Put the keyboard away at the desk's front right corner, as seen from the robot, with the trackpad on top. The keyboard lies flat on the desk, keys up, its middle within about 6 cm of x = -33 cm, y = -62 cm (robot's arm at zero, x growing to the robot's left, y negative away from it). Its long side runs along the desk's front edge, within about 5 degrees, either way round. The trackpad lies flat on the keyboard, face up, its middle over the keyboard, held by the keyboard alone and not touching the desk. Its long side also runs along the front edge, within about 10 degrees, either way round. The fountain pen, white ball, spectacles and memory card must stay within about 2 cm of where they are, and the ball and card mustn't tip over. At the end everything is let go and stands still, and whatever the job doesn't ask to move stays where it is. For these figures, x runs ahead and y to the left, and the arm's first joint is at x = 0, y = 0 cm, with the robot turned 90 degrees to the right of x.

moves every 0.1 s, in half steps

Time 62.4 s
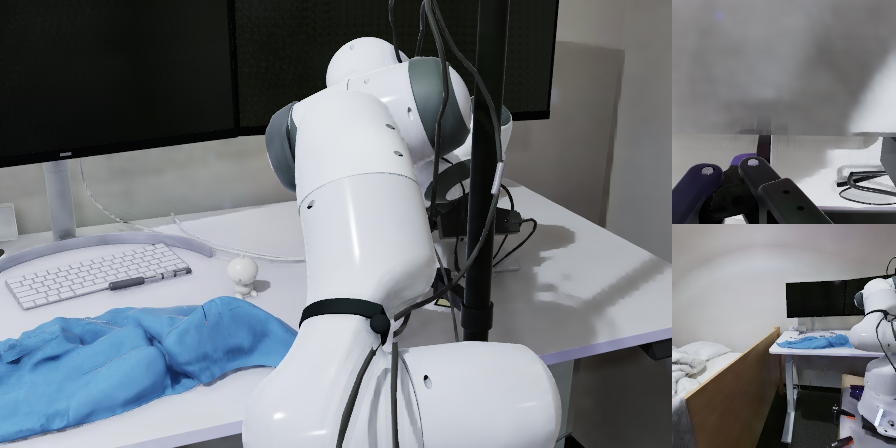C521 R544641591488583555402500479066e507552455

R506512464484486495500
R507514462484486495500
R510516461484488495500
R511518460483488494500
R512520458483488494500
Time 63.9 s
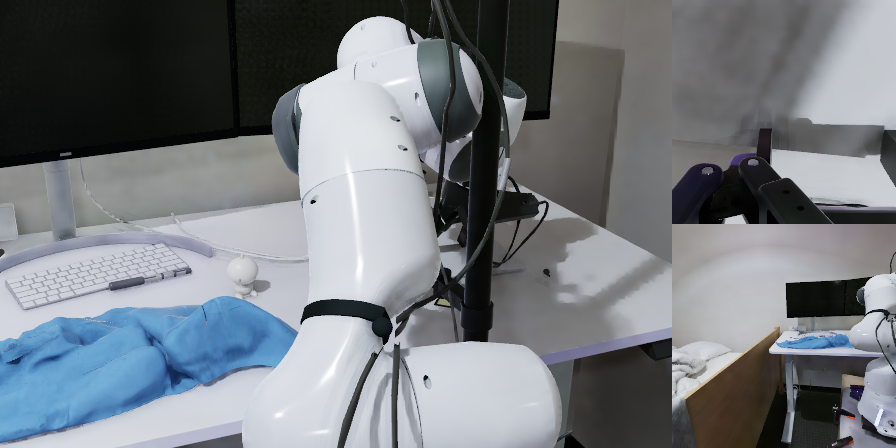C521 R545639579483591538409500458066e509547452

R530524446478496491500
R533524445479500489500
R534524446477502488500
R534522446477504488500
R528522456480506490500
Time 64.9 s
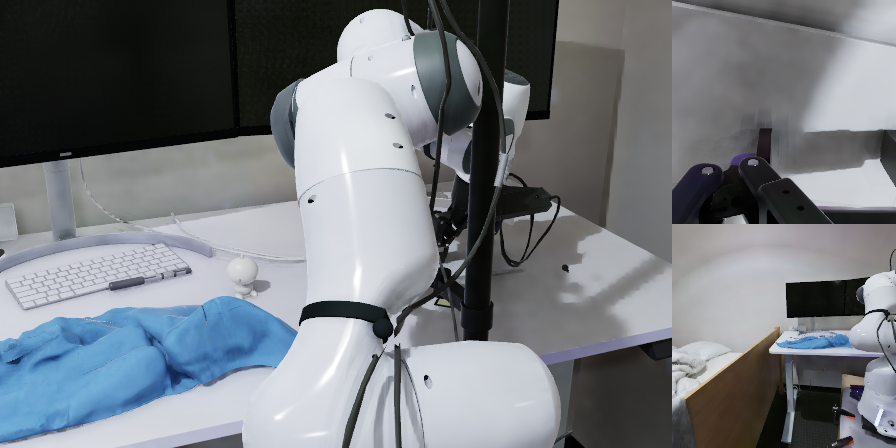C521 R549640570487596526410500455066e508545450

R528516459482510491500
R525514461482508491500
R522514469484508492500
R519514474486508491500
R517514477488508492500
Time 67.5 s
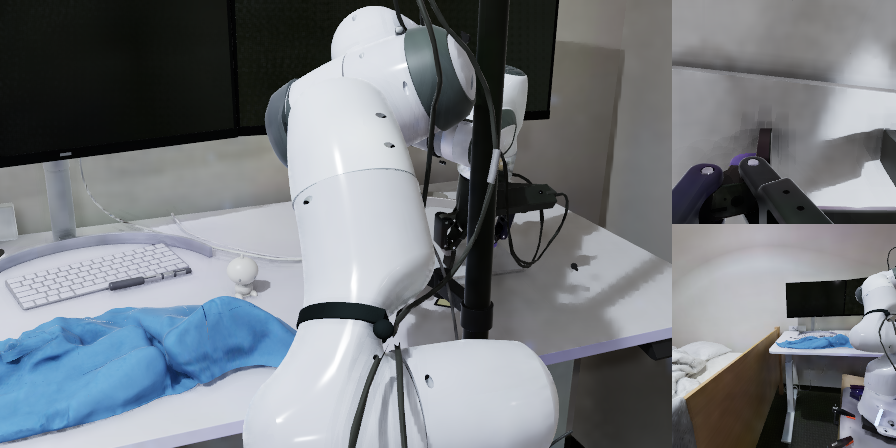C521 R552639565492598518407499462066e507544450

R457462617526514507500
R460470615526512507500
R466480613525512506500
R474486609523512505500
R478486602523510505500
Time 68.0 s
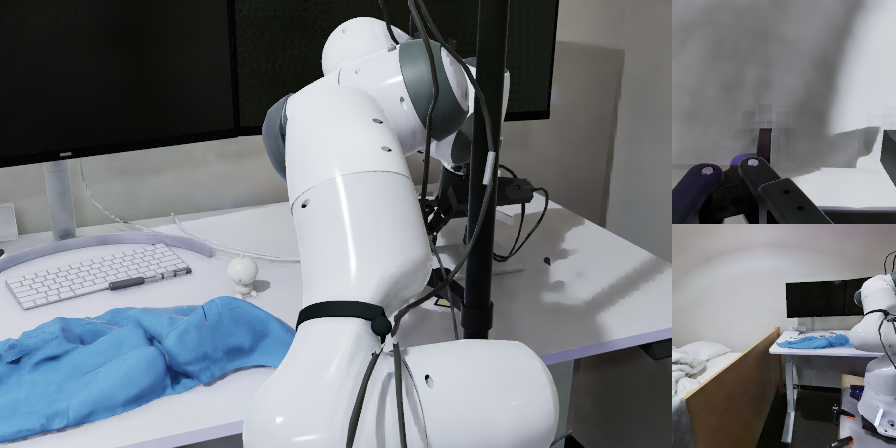C521 R546638577491596526405500470066e506548453

R483494591518506505500
R486500579517502504500
R489502569514502504500
R491498563514500504500
R491502556514500504500
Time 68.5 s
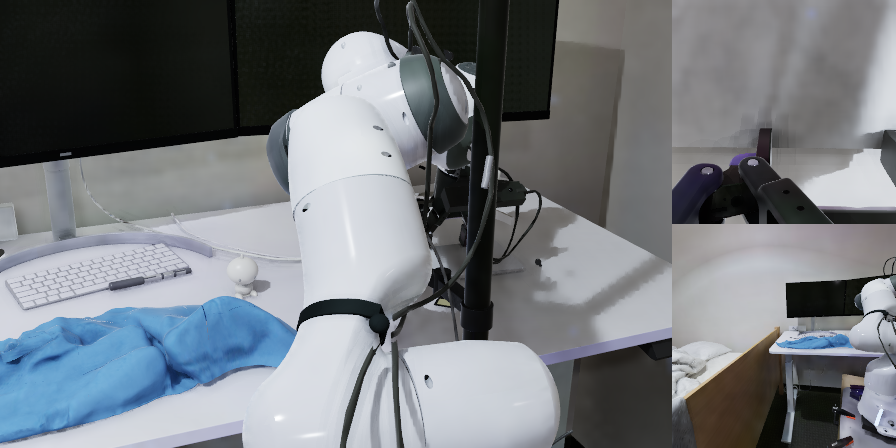C521 R545639582492595529404500472066e506552455

R500500500500500500500
hold
hold
hold
R500488500
R501476498
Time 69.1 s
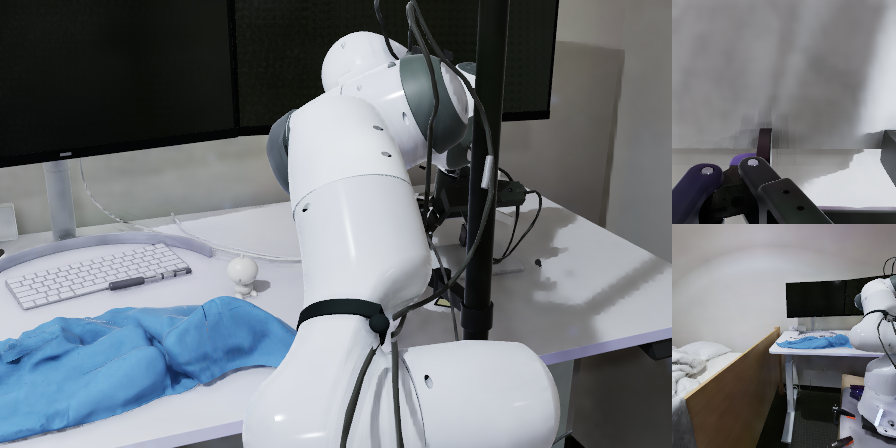C521 R545639582492596528404500473066e506552455

R498474511506498502500
R493472522510498504500
R489470529511498505500
R487470535514498504500
R486470541517498506500
R484470547519498507500
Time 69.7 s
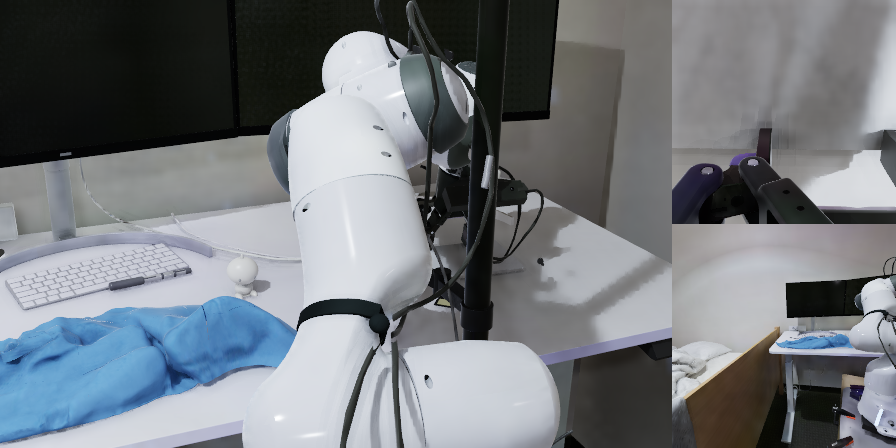C521 R546639582493595529404501473066e506552455

R482472550519496507500
R483472553519496507500
R487472551519496507500
R489472547517496506500
R489474543516494505500
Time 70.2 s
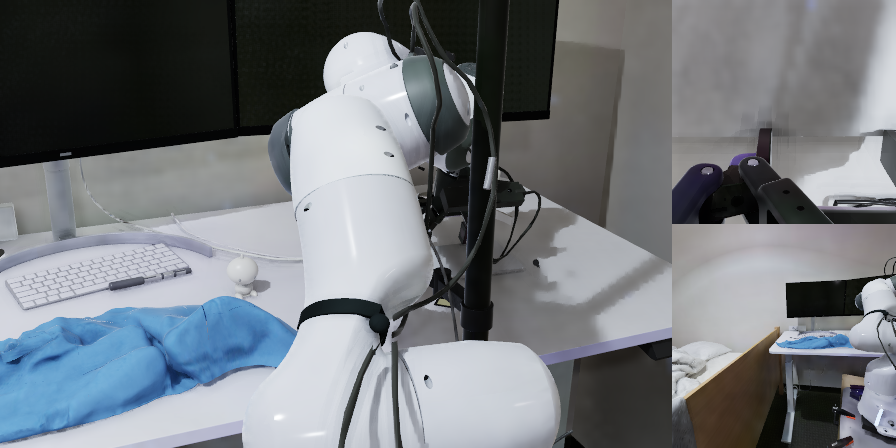C521 R545639584491594532403500474066e507553455

R490474541514494504500
R489474540514494504500
R489474540514494504500
R493478533512496503500
R498488522506498502500
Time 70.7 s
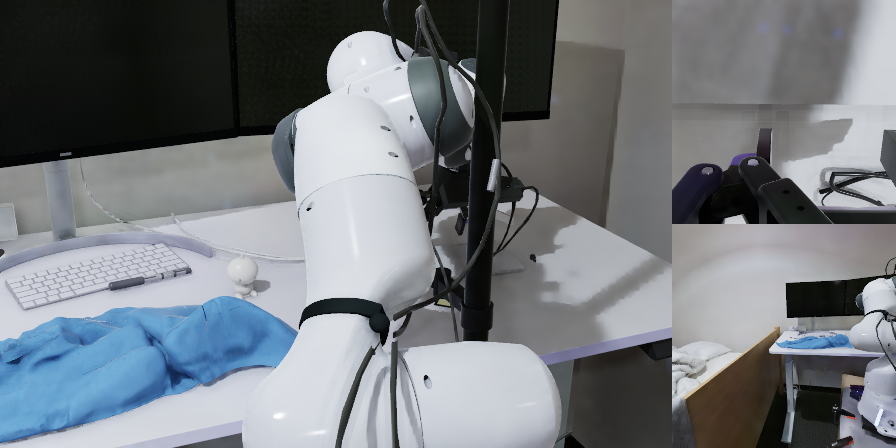C521 R544636588489592537404500472066e508553456

R500496512
R500502504
R499504502
R498504499
hold
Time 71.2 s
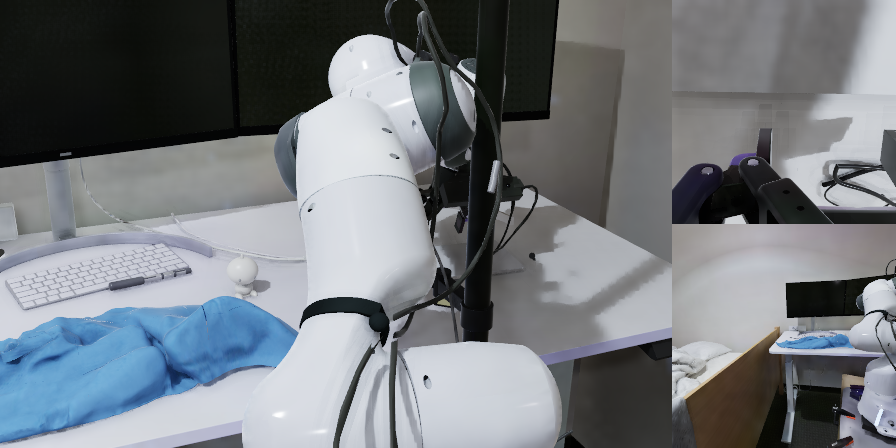C521 R544636589489592537404500472066e508554456

hold
R500498496
R500498496
R500498496
R499498497
R499498497
R499498497e473510504
R499498497e465516506
hold
R496504500
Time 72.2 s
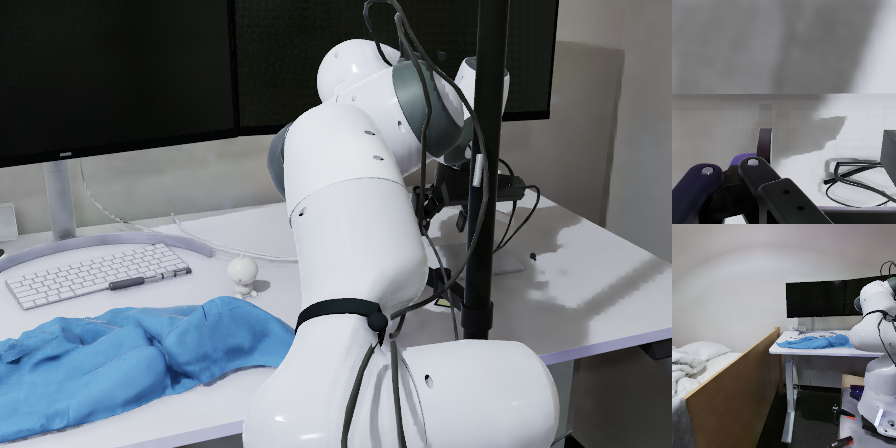C521 R544635589488592537404499473066e506555457

R496506500
R500502500
R504498500
R504496500
R502496501
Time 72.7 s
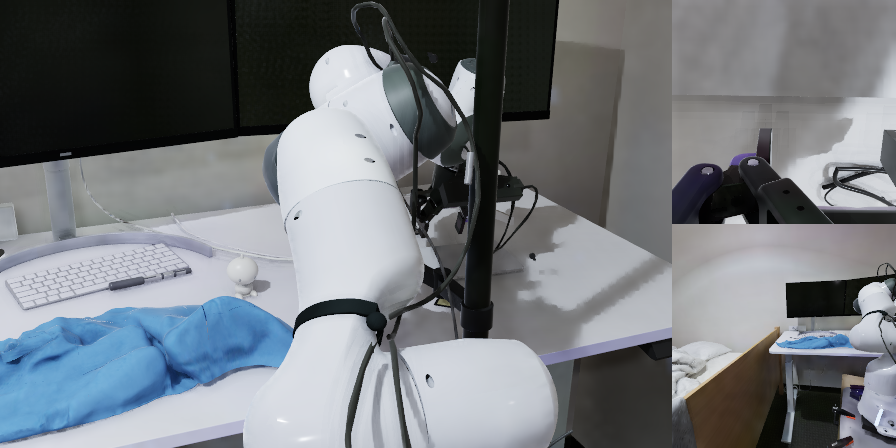C521 R544636589489592537404500472066e504557457

hold
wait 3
R498512499
R499520497
R499526497
R499526497
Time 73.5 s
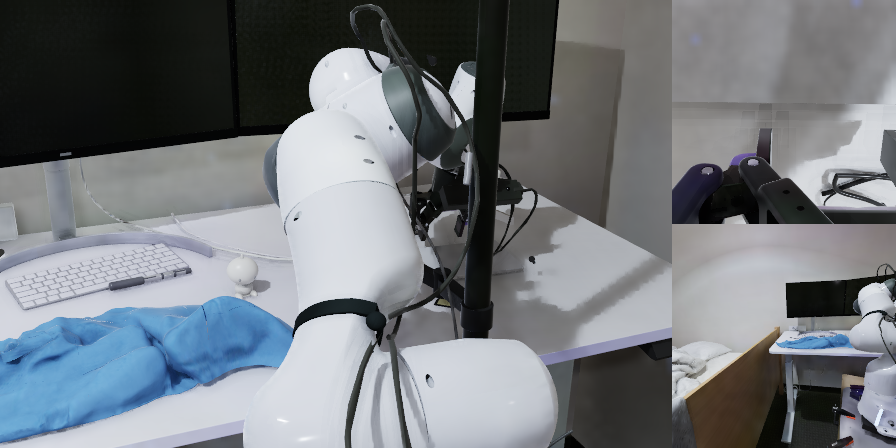C521 R544638589489593536404500472066e504557458

R501524498
R500520500
R502520501
R502520501
R501516503
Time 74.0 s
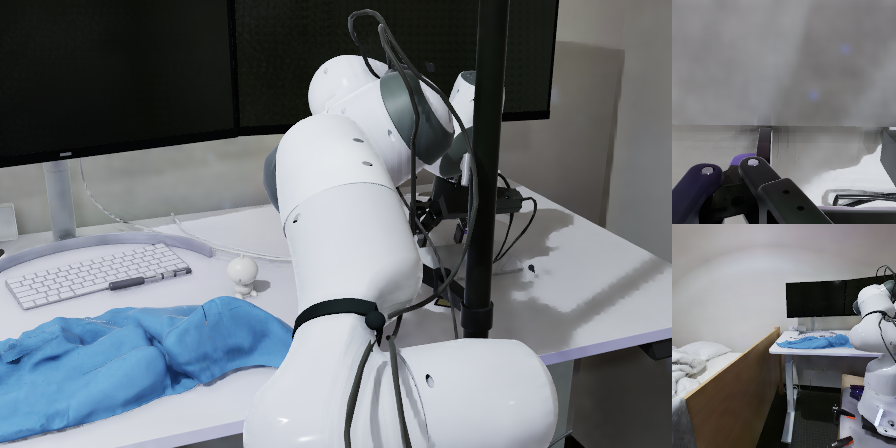C521 R544642588489593535404499471066e504559458

R502510504
R502504504
R502502504
R502502504
R502502504
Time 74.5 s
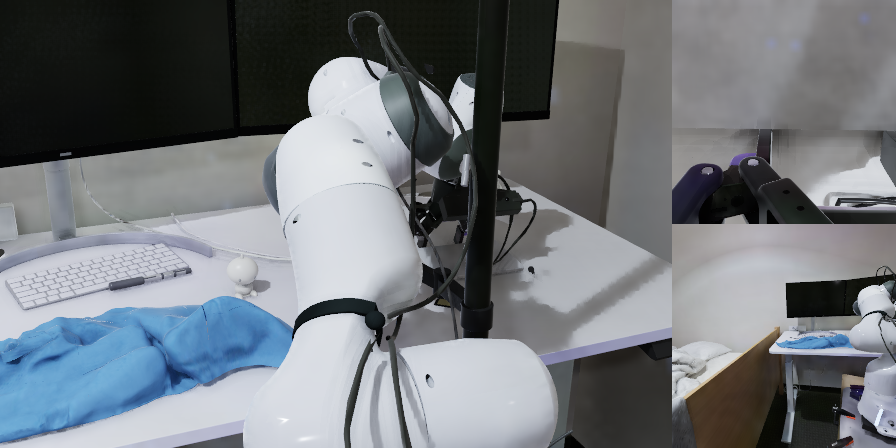C521 R544642589489593536404500471066e504559458

hold
hold
R500502496
R500502493
R498502492
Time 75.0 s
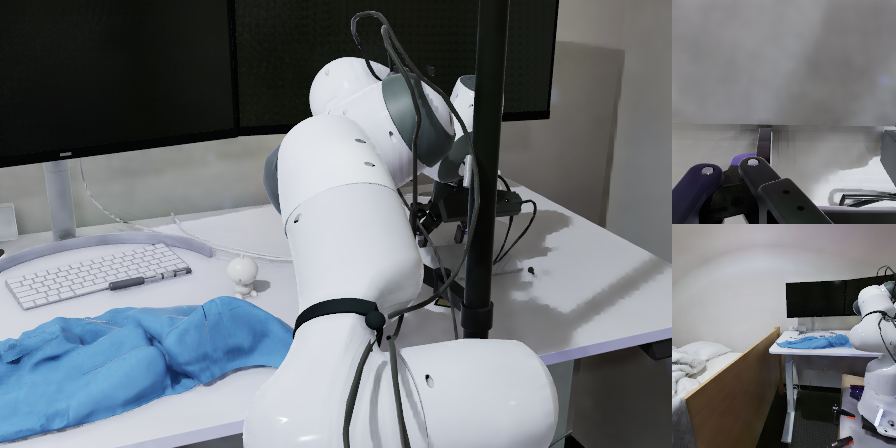C521 R544642590489592537404500472066e504559458

R498502492
R498502492
R498502492
R499502494
R499502494
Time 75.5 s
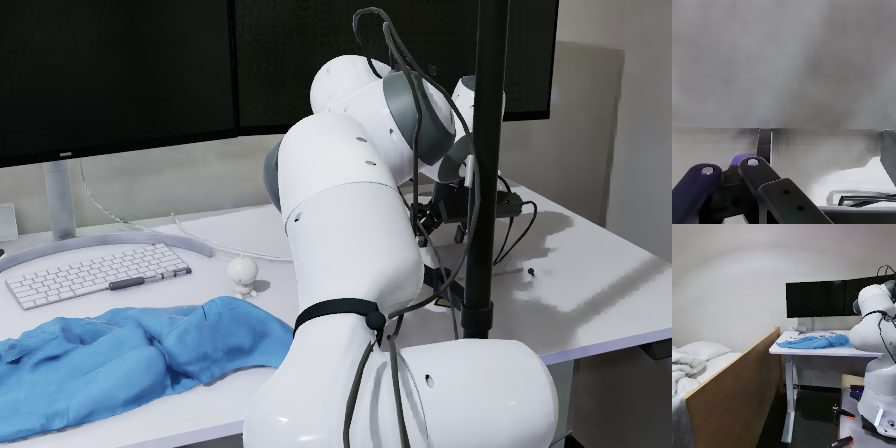C521 R544642589489592538404500472066e504559458

R498502496
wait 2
R500504493
R501504487
R503504481
R504504479498498499500
R505504477497496498500
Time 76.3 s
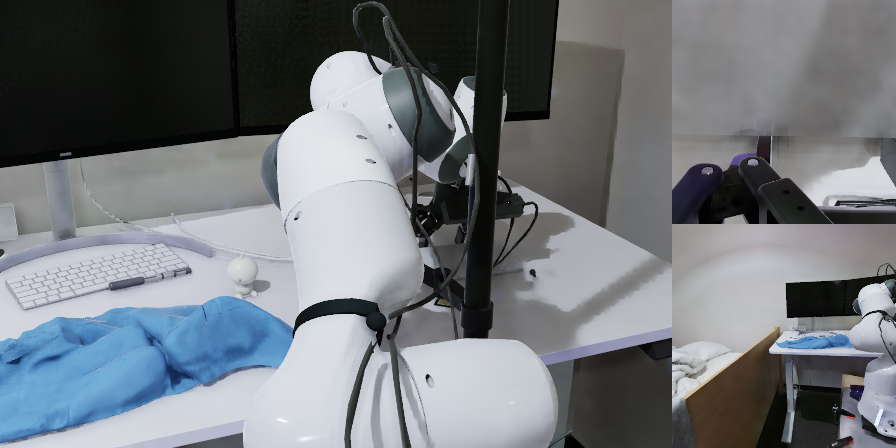C521 R544642587488592537404500471066e504557457

R506504475495496497500
R507506474495494497500
R507506471492492497500
R509508468490492496500
R510508466489492495500
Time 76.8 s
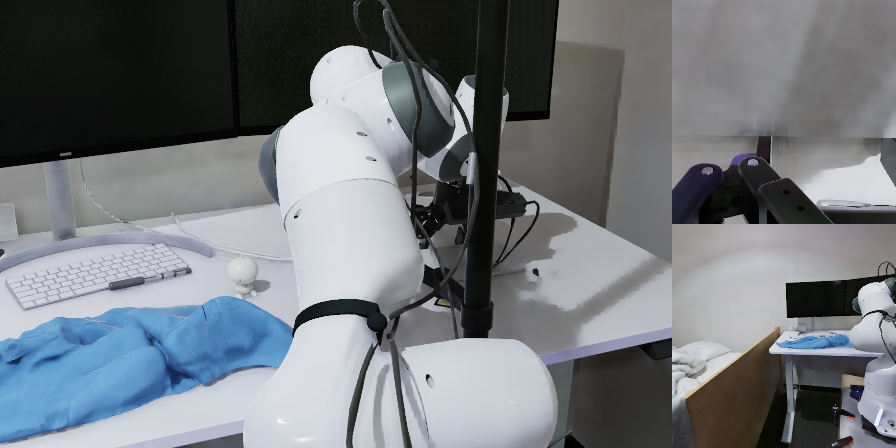C521 R544642585488593536405500468066e503555456

R511508464489492495500
R512508463488490497500
R515508462488490497500
R516508460488492497500
R519506462489492495500
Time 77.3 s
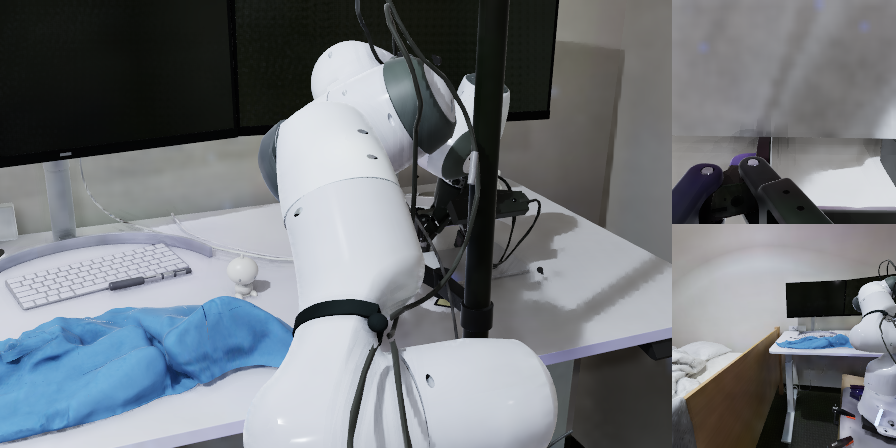C521 R544642582487594532407500462066e503554456

R520506461487492494500
R520506461487492494500
R522504462487492494500
R523504460487492494500
R526504459487494494500
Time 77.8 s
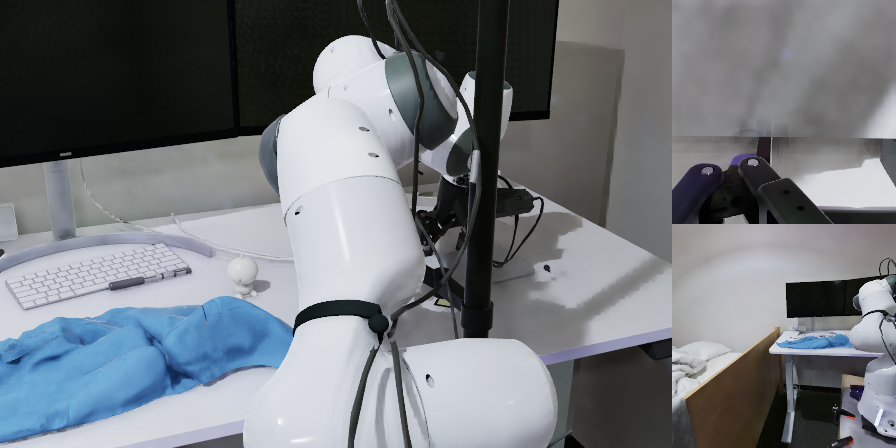C521 R544643578487595527410500457066e504552455

R527504461488496492500
R528504459488498492500
R531502458486500491500
R533502459485502493500
R536502459485504493500
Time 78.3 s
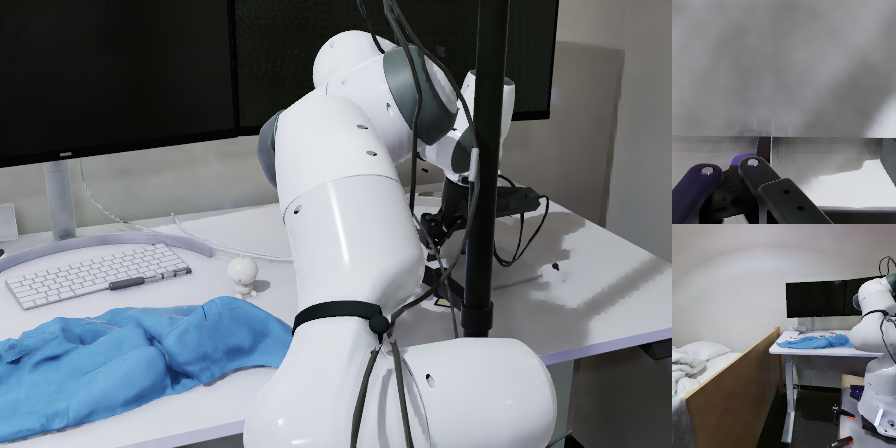C521 R546643573488597522411500454066e503551454

R536502461486504491500
R535502460486506491500
R535502460486508491500
R535502460486508491500
R532500464488508492500
